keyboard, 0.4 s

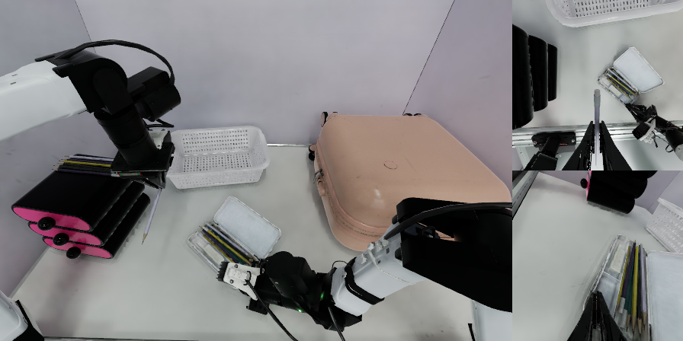R -41 575 260, -79 47 38, 26 -31 92, 0. L -199 359 365, 7 98 17, 100 -6 -2, 5. Camera 601, 1 66 75, 100 -2 0

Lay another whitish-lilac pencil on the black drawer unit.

L> a71 r18 w11 i7 e34 j9 x5
